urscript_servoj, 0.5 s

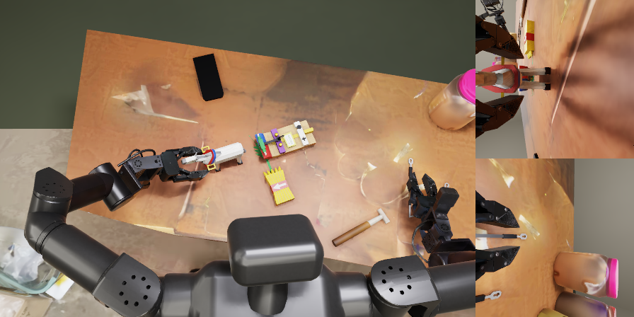R joints -72 -81 150 -92 -96 -56 -12, 370 -562 67, 86 -14 -50, -17 -99 0, 32. L joints -82 59 -134 -89 -118 26 21, 424 153 77, 27 -82 -51, 95 31 0, 63. Camera 13 58 1315, 32 -1 -95, -1 -100 1
servoj([-1.2511, -1.4202, 2.6166, -1.6075, -1.6798, -0.9748, -0.2093]) # right
rq_move(175) # right
servoj([-1.4398, 1.0210, -2.3348, -1.5453, -2.0675, 0.4547, 0.3706]) # left
rq_move(98) # left

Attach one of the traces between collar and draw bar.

servoj([-1.5443, 1.1856, -2.3768, -1.6147, -2.1052, 0.4524, 0.4674]) # left
rq_move(96) # left
